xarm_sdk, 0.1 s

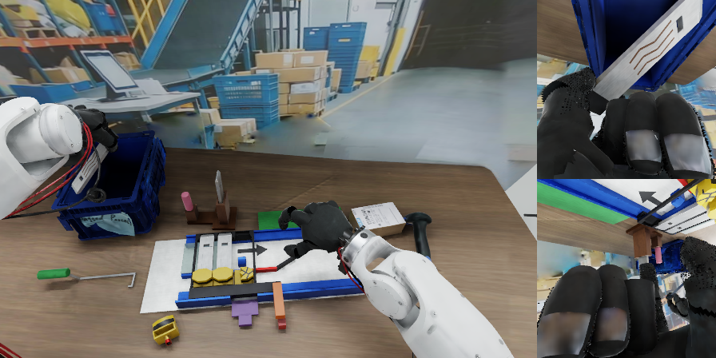R 438 -59 145, 5 74 -67, -96 -16 -24, 35, tips -19 -118 192, -14 -170 192, -19 -128 102, 4 -122 105, 16 -120 95. L 638 357 254, 34 -31 -89, 72 70 3, 34, tips -21 111 195, -23 162 198, -21 118 118, -1 113 120, 10 115 110. Camera 85 -14 684, 70 -1 -71, -2 -100 -1
right.set_servo_cartesian([438.4, -59.0, 144.9, -160.2, 44.9, -66.5])
right.set_gripper_position(320)
right.move_thumb(-18.6, -118.2, 191.8)
right.move_index(-14.1, -169.6, 192.4)
right.move_middle(-18.9, -127.7, 102.2)
right.move_ring(4.0, -121.9, 105.0)
right.move_little(16.2, -120.2, 94.8)
left.set_servo_cartesian([638.0, 357.5, 253.7, 178.0, 27.3, 133.2])
left.set_gripper_position(309)
left.move_thumb(-21.0, 111.2, 194.6)
left.move_index(-22.6, 161.6, 198.2)
left.move_middle(-20.7, 118.3, 118.5)
left.move_ring(-1.4, 113.5, 120.0)
left.move_little(9.9, 114.8, 110.2)

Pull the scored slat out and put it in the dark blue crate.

right.set_gripper_position(341)
right.move_thumb(-18.2, -118.2, 191.8)
right.move_index(-13.5, -168.9, 192.2)
left.set_servo_cartesian([665.6, 375.6, 246.3, 180.9, 28.7, 141.3])
left.set_gripper_position(193)
left.move_thumb(-21.6, 110.8, 194.7)
left.move_index(-23.2, 162.3, 198.5)
left.move_ring(-1.4, 113.5, 119.9)
